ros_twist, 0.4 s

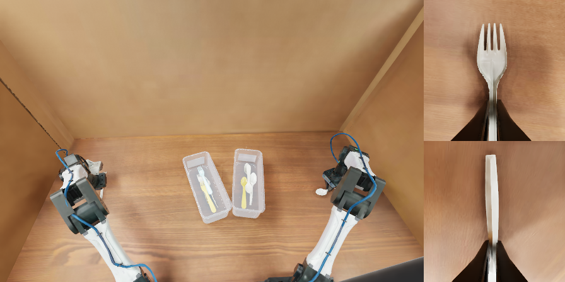R 374 -536 19, -5 -5 -100, -95 -29 6, 7. L 439 540 17, 32 2 -95, 18 -98 4, 8. Camera -66 52 891, 66 -4 -75, -5 -100 1

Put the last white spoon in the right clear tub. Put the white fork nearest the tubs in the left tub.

right_twist: {linear: {x: 0.000, y: 0.029, z: 0.074}, angular: {x: -0.02, y: -0.01, z: -0.02}}
right_gripper: {position: 0.000}
left_twist: {linear: {x: -0.030, y: -0.029, z: 0.069}, angular: {x: 0.01, y: 0.00, z: 0.00}}
left_gripper: {position: 0.000}
